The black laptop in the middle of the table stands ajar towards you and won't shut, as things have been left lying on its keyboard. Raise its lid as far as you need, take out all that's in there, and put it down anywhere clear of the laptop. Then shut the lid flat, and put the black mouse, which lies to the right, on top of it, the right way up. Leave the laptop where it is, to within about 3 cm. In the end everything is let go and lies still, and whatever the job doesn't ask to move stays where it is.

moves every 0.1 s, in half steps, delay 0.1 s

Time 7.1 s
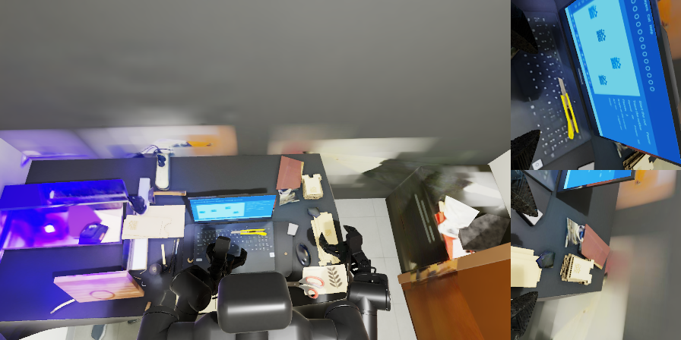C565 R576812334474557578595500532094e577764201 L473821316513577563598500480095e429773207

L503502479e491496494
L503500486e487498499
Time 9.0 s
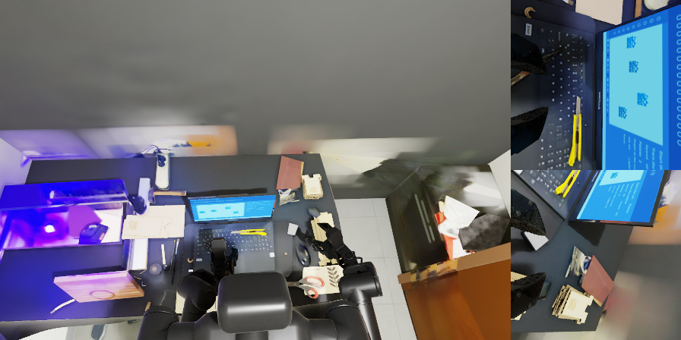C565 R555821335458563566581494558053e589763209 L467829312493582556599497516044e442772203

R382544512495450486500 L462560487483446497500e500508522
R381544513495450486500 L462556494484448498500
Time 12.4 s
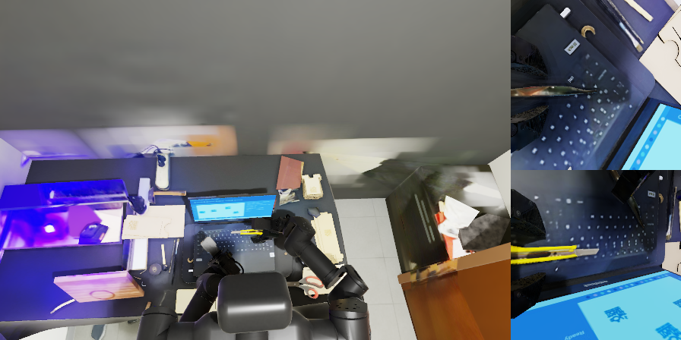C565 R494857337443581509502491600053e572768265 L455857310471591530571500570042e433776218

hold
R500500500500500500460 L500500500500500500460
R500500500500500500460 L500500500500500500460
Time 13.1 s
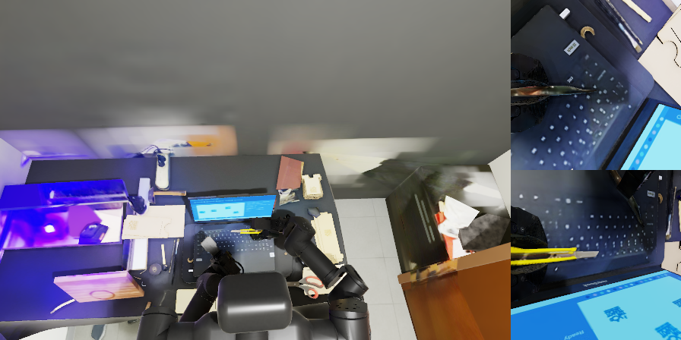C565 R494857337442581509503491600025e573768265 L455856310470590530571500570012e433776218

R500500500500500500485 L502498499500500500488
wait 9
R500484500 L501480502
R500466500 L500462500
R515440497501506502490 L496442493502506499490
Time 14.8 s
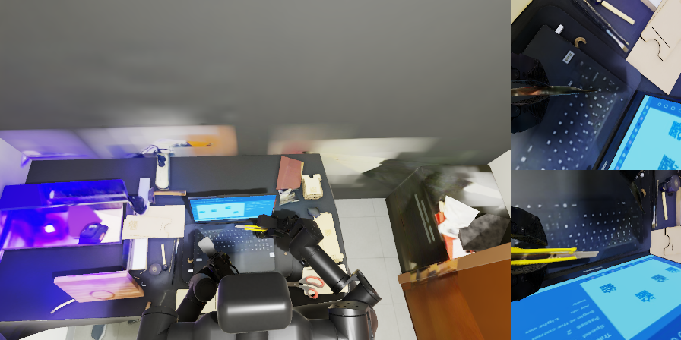C565 R502843337443580518518490598025e582768255 L454843306476591535582499558012e421773214

R623508458494548502490 L474500450499556503490
R628510469494550502490 L472502451501556502490e403440478
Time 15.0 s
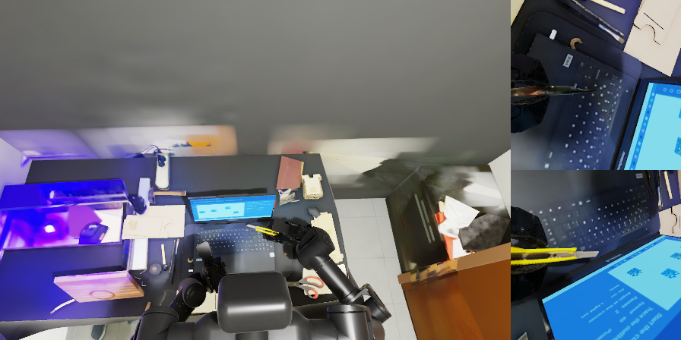C565 R515843334447580527535492593025e587768245 L452843302484591539592499540012e410768212

R625510471494550502490 L471504450499554503490e408434485
R627512481494550502490 L470504448499554503490
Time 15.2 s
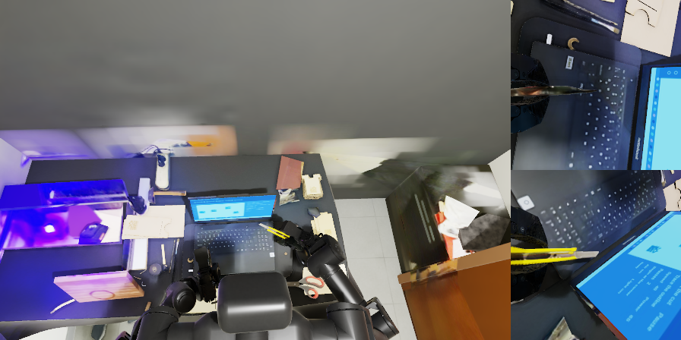C565 R528843332452580535551493586025e590767235 L450844297492590542598499520012e400762210

R624510486495550503490 L471502450499556503490
R626510494495550503490 L471502447499556503490
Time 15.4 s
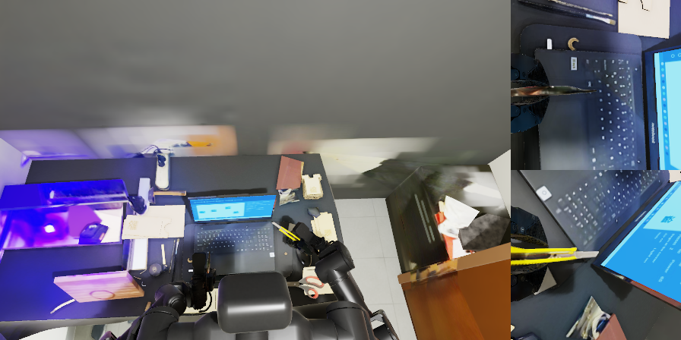C565 R540844331458580542565495576025e590767228 L448844292501590543600499501012e391754211

R626510497494550502490 L472502449499554503490
R624510501496550501490 L473504446498554501490
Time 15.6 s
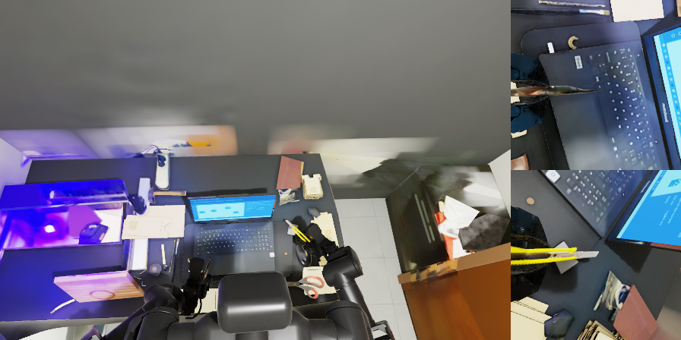C565 R553845331465581547578497563025e589767222 L446844287509590542598500480012e383745213

R622508502497550502490 L475504445498556501490
R621512500498550504490 L475506445499556503490e456424532
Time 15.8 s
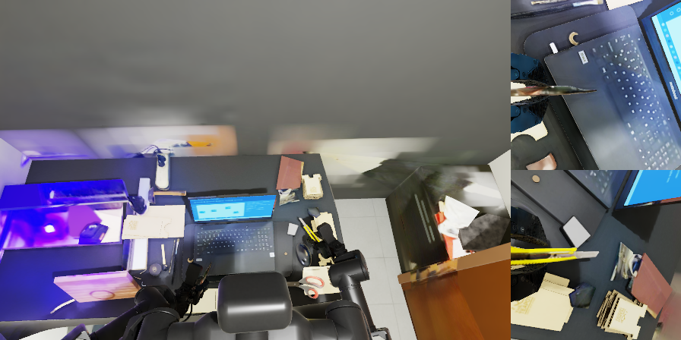C565 R565845332473581552587498548025e586767219 L443844282517590540592500461012e376737216

R619514501497550502490 L476506444498556501490e466430532
R578538498497532502490 L476504444498554501490
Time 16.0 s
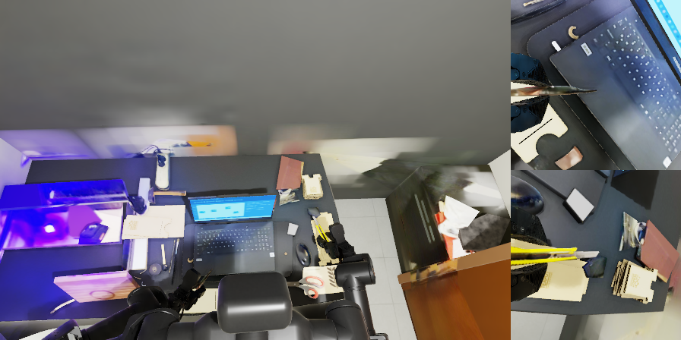C565 R578846332482582555595499532025e583769218 L442845277525590536582500443012e372729219

R539556505499516503490 L470506448499554503490
R514558500499506503490e505502514 L470516448498554504490
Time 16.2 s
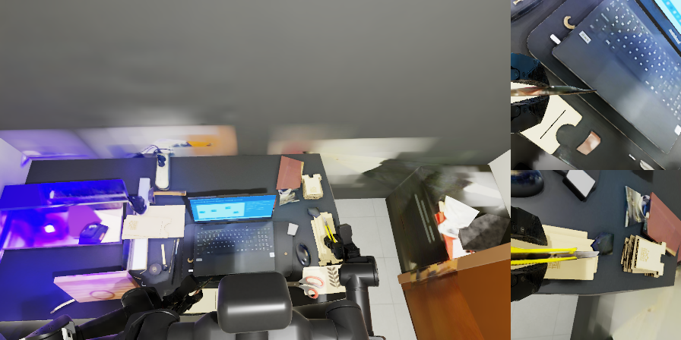C565 R585850332487582556597499523025e581770219 L441844272532590531569500428012e370723223

R504544499e513498513 L467522455498552504490
R502532499 L474548469498530504490
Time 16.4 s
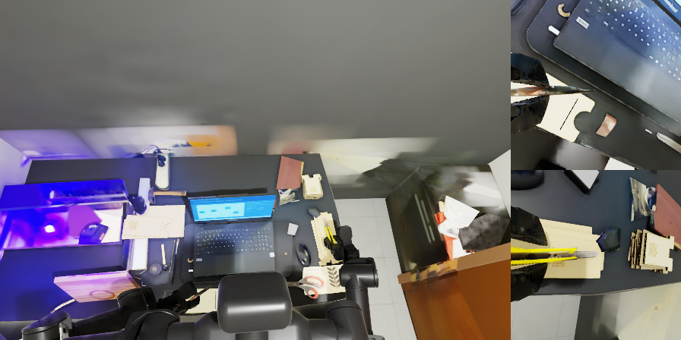C565 R586856332487581557598500521025e581770220 L439845266537590523553500415012e368720225

R500526500 L476574482498508504490
R501514502 L487570492
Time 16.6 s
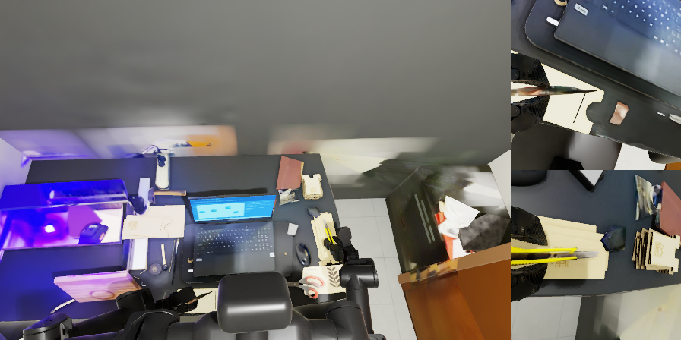C565 R586859332487582556598500522025e582770220 L437851263538590519545500411012e369722224

R501506502 L488554503
L491538508
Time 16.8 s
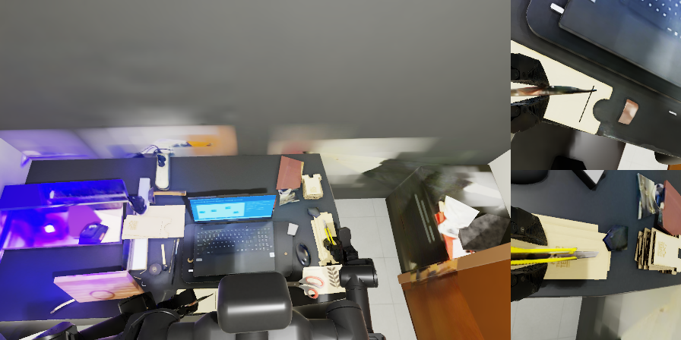C565 R586860332487582556598500522025e581770221 L437857262538591519545499411012e372728219

Re517494503 L491530504
Re517494503 L491518504
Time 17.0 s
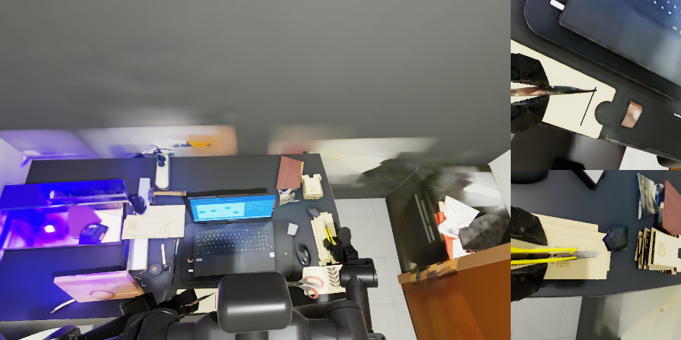C565 R586860332487582556598501521025e582770221 L437860263538591519546499411012e373731218

L491508504
L491504504
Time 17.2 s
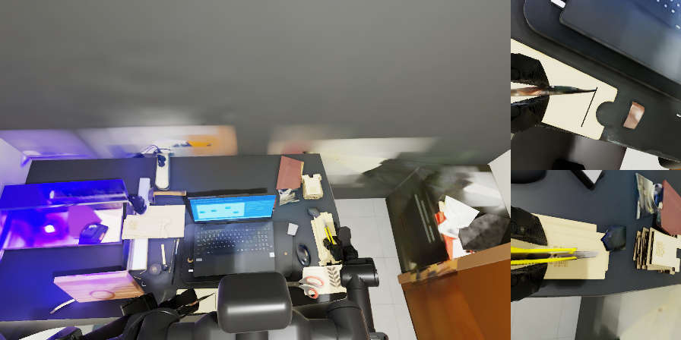C565 R586860332487582557598500522025e583769221 L437861263538591519546499411012e374732217

L491504504
L491504504
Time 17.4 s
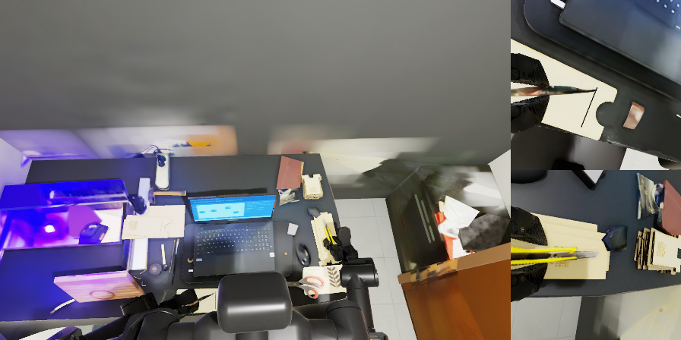C565 R586860332487582556598500522025e583769221 L437861263538591519546499411012e374732217

L489504502
L494502502
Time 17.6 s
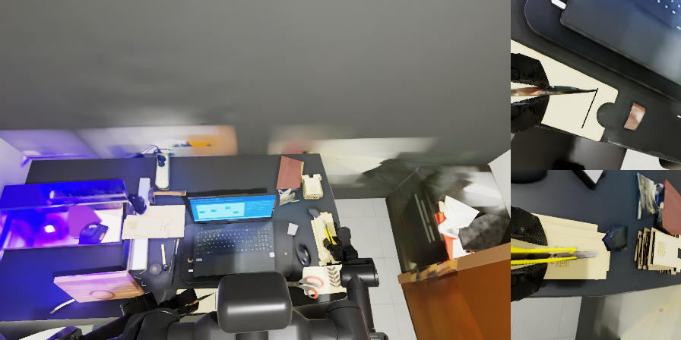C565 R586860332487582556598500522025e583769221 L436861263538591519546500411012e374732217

L496502501
hold
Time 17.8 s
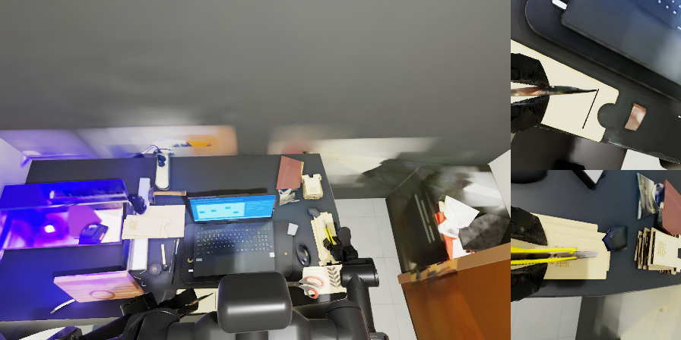C565 R586860332487582556598500522025e583769221 L436862263538591519546500411012e374732217

hold
hold
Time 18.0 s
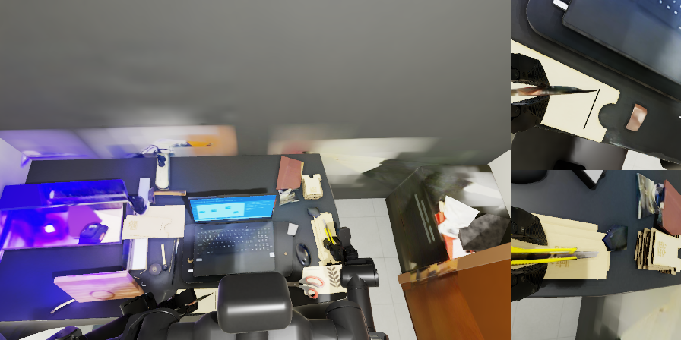C565 R586860332487582556598500522025e583769221 L436862263537591519546500411012e374732217

hold
R500498500500500500525 L500498500502500499525
R500498500500500500525 L500498500502500499525
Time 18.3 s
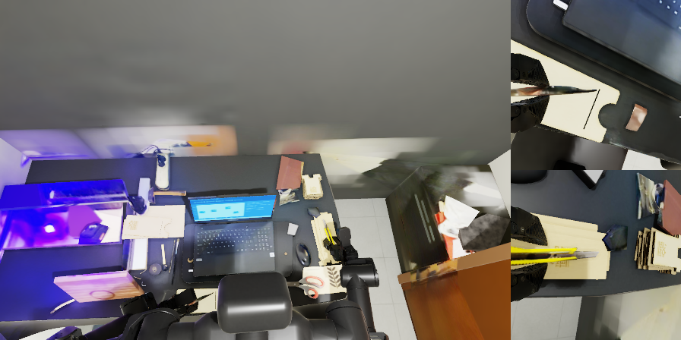C565 R586860332487582556598500522027e584769221 L436862263538591519546500411013e374732217

R500498500500500500522 L498500497500500500522
R500498500500500500509 L499500498500500500510
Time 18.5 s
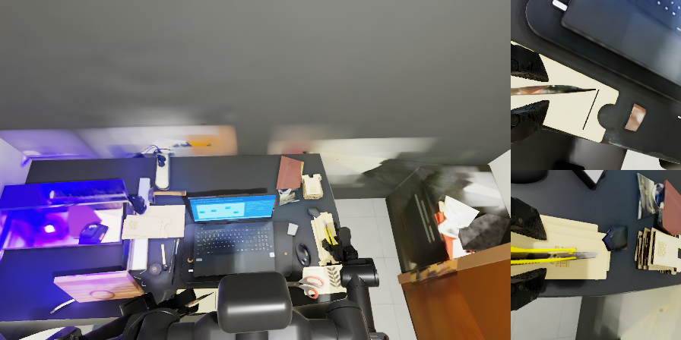C565 R586860332487582556598500522044e584769221 L436861263538590520546500411030e374732217

hold
hold
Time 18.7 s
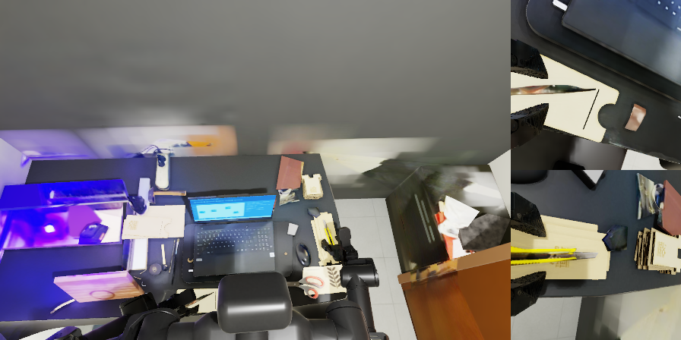C565 R586860332487582556598500522049e584769221 L436861263538590519546500411036e374732217

hold
hold
R500484500500500500537 L501480502500500500538
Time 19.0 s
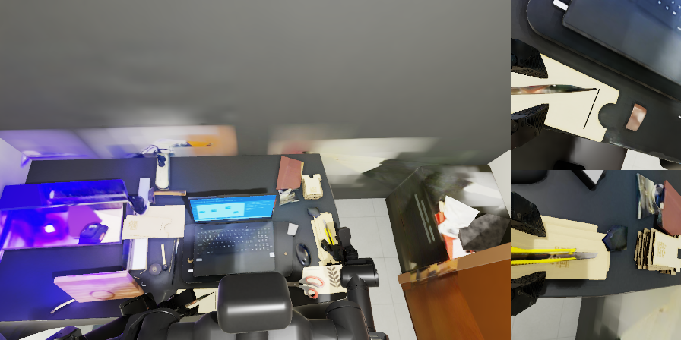C565 R586860332487582556598500522049e584769221 L435861263538590519546500411036e373731218

R500466500500500500537 L500460500500500500538
R487444495499496498529 L512422507500502500530
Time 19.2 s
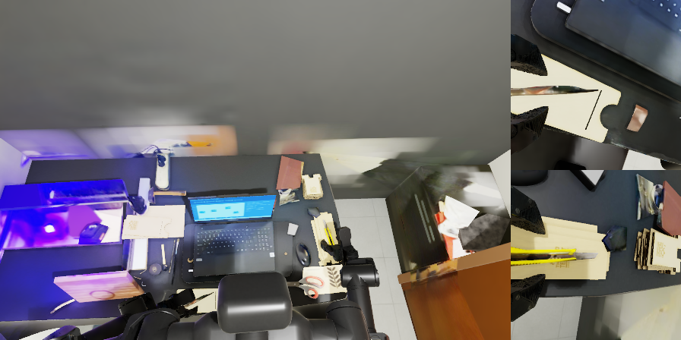C565 R586858332487582556598500522065e584769220 L434860263537591520546500411053e372729219

R472430483496490498512 L514396507499502498513
R434456463494478499500 L528388541504502492500
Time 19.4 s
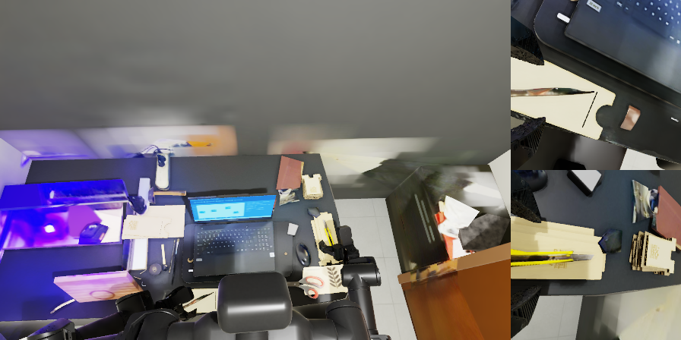C565 R584852331487583555597500523084e585768219 L434851264536591520547500412072e369722224

R410490445492470496500 L538396564507502488500
R398512431489468495500 L546410590508500487500
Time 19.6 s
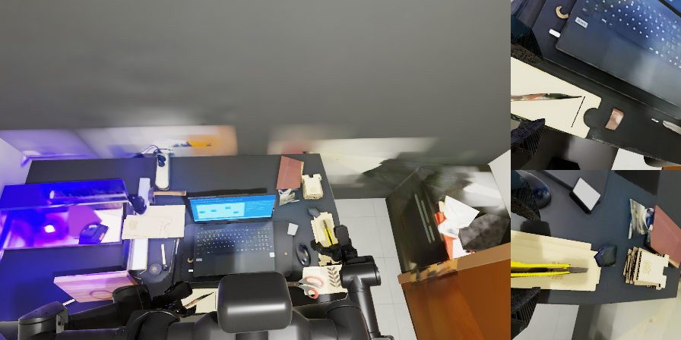C565 R577848327483584552595500531086e587766216 L436841269539590521548500412074e367712232

R403510438491468497500 L550420606508498487500
R422508449491474497500 L550424613510496486500
